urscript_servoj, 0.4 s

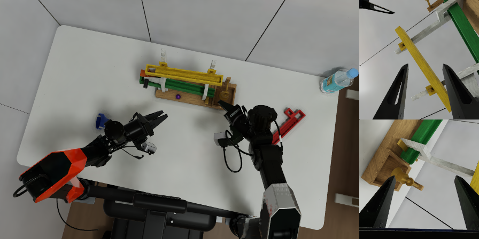R joints 17 98 -73 13 27 -115, 387 -149 158, 51 63 -59, 35 47 81, 71. L joints -40 96 -32 -59 -10 127, 323 56 165, 67 -73 -14, 34 46 -82, 44. Camera 163 -35 1047, 17 3 -98, 21 -98 1
servoj([0.2985, 1.7071, -1.2750, 0.2240, 0.4763, -2.0044]) # right
rq_move(62) # right
servoj([-0.6964, 1.6810, -0.5599, -1.0336, -0.1760, 2.2251]) # left
rq_move(137) # left

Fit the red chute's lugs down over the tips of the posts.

servoj([0.2021, 1.7203, -1.3863, 0.5680, 0.4726, -2.1743]) # right
rq_move(60) # right
servoj([-0.9552, 1.8017, -0.4957, -1.2425, 0.1918, 2.3033]) # left
rq_move(134) # left
